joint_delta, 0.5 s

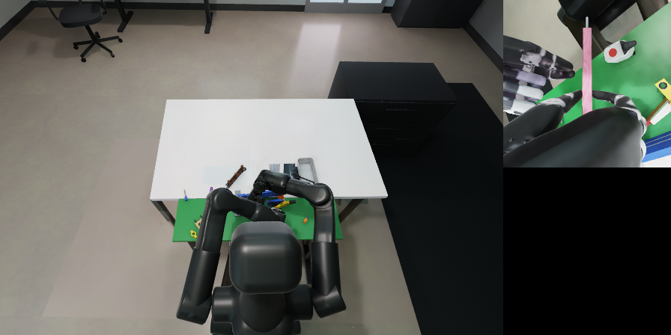R joints -102 -22 96 17 23 3 54, 397 -24 162, -47 -33 -82, 46 70 -54, 11, tips 3 95 165, 2 128 183, -10 96 122, -27 101 119, -48 106 117. L joints -112 7 -100 -8 9 6 -59, 360 -32 160, 45 69 -57, 9 -67 -74, 18, tips -4 105 163, -3 144 171, 7 110 114, 24 113 115, 42 111 114. Camera -88 40 1249, 56 -3 -83, -4 -100 1

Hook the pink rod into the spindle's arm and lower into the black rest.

R500500500500500500500489 L453481492508467504516506t500501500i500499500
